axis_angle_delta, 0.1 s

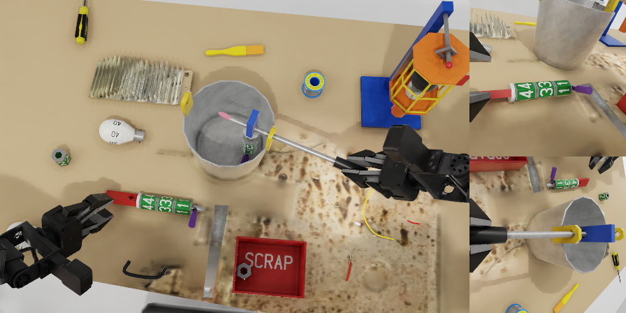R 414 -191 182, 19 69 -70, 95 -30 -3, 20. L 310 276 79, 62 -55 -56, -63 8 -77, 33. Camera 159 1 1087, 27 3 -96, 10 -99 0

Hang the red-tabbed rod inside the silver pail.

right position: 0.0 0.0 0.0; gripper: 0.0
left position: -0.9 1.2 -1.9; rotation: -0.15 0.84 0.52 6.6; gripper: 3.3
